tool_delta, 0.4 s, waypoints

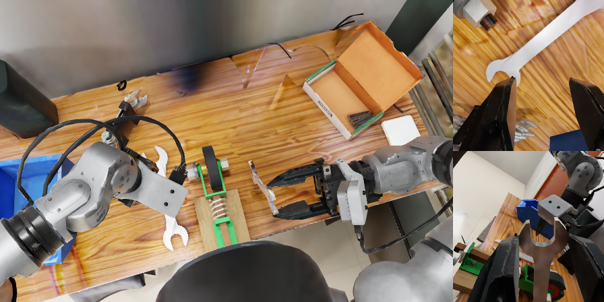R 72 518 100, -97 5 -24, -23 -53 82, 39. L -137 621 144, 10 99 11, -43 14 -89, 43. Camera 698, 0 95 31, 100 0 0

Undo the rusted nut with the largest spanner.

R500500500500500500461 L527521502494491558501
